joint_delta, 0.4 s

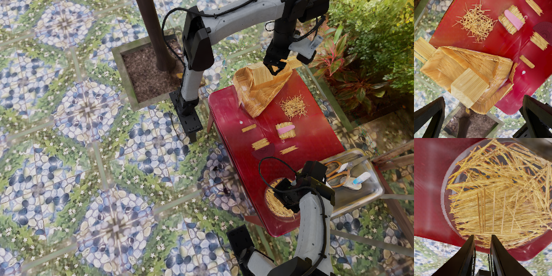R joints 36 92 58 -60 -2 16, 197 -160 59, -8 -2 -100, 34 -94 0, 20. L joints -4 101 111 -90 10 45, 340 254 251, 15 -19 -97, -77 -64 1, 88. Camera -49 -45 876, 10 23 -97, 92 -39 0

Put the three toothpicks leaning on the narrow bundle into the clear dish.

R418409638259505417501 L500500500500500500501
